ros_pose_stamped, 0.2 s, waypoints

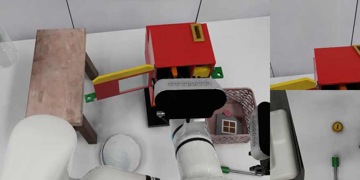R 271 -216 119, 4 16 -99, 97 -24 0, 31. L 419 -37 274, 87 -7 -48, -8 -100 1, 10. Camera 109 81 834, 46 -6 -88, -12 -99 0
right_pose: {position: {x: 0.2706, y: -0.2156, z: 0.1190}, orientation: {x: -0.783, y: -0.616, z: -0.063, w: 0.052}}
right_gripper: {position: 0.0309}
left_pose: {position: {x: 0.4189, y: -0.0374, z: 0.2744}, orientation: {x: 0.860, y: -0.031, z: 0.509, w: 0.023}}
left_gripper: {position: 0.0101}

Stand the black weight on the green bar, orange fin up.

right_pose: {position: {x: 0.2706, y: -0.2156, z: 0.1189}, orientation: {x: -0.783, y: -0.616, z: -0.063, w: 0.052}}
right_gripper: {position: 0.0318}
left_pose: {position: {x: 0.4273, y: -0.0383, z: 0.2748}, orientation: {x: 0.859, y: -0.033, z: 0.511, w: 0.024}}
left_gripper: {position: 0.0000}
